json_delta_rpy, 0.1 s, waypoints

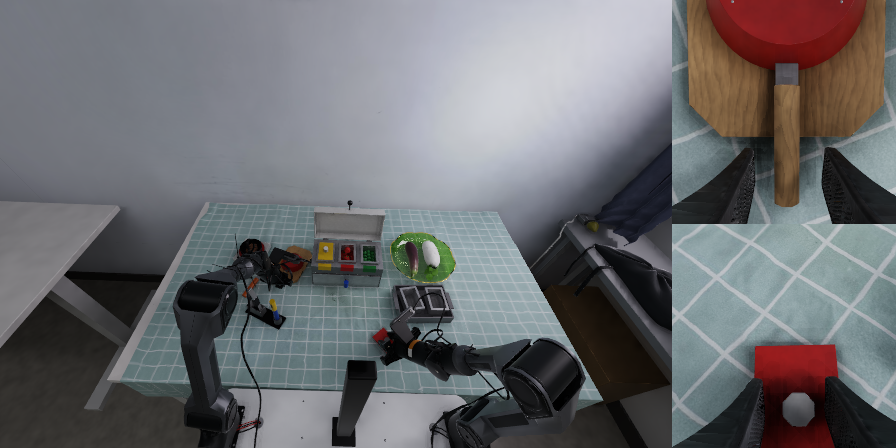R 218 -130 28, 50 41 -76, 64 -77 0, 34. L 414 235 25, 30 -13 -94, -37 -93 0, 37. Camera -110 38 865, 70 0 -71, 2 -100 2

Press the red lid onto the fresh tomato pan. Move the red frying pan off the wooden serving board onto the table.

{"right": {"position": {"x": -1.2, "y": -1.3, "z": 0.7}, "rotation": {"roll": 0.7, "pitch": -0.2, "yaw": -0.4}, "grip": 0.18}, "left": {"position": {"x": 0.5, "y": 0.1, "z": 1.0}, "rotation": {"roll": 0.2, "pitch": -0.1, "yaw": -0.3}, "grip": 0.21}}
